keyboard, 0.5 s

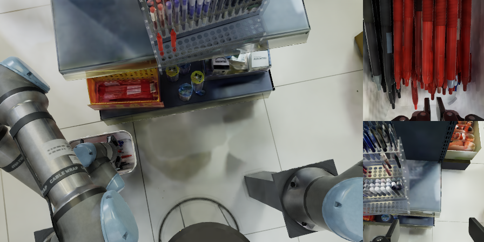R 296 344 300, -11 88 46, 97 -2 26, 88. L -252 1221 54, 17 98 8, -18 -5 98, 12. Camera 1292, 0 99 15, 100 0 0

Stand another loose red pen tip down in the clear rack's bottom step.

L> f8 w1 i1
